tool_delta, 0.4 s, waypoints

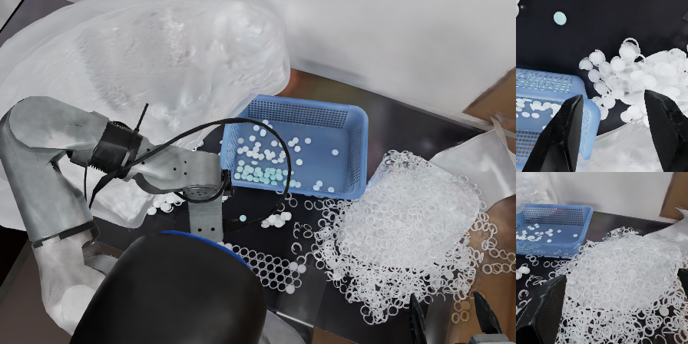R 263 573 10, -2 28 96, 100 1 2, 82. L -82 657 195, -3 99 15, -100 -2 -5, 42. Camera 753, 0 94 33, 100 0 0

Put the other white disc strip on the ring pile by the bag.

R500500500 L522446511511496559499
